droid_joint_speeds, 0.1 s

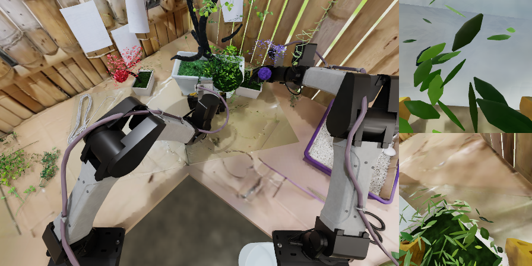R joints -5 145 110 -6 -40 -7, 631 -252 62, 63 59 -49, 50 -80 -32, 68. L joints -42 143 85 40 -34 -19, 515 -32 47, 96 -11 -25, -8 -99 13, 94. Camera 54 -6 566, 48 1 -88, 1 -100 -1

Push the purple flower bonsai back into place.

[-0.10, -0.16, -0.15, -0.02, -0.01, -0.18, 0.28, 0.02, 0.08, 0.15, -0.05, 0.02, 0.01, 0.00]
